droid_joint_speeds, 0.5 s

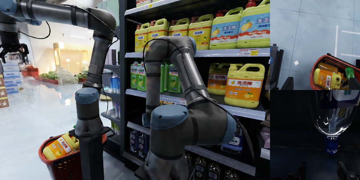R joints -49 -138 -135 -58 -45 -22, 594 -140 212, 94 -12 31, 13 99 -1, 54. L joints 50 -75 -100 -85 73 41, -184 667 530, 7 36 -93, 99 10 12, 88. Camera -396 -396 538, 77 60 -21, 61 -79 0

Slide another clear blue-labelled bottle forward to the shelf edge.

[-0.02, 0.00, 0.05, -0.07, -0.08, 0.05, 0.38, 0.00, 0.00, 0.00, 0.00, 0.00, 0.00, 0.00]
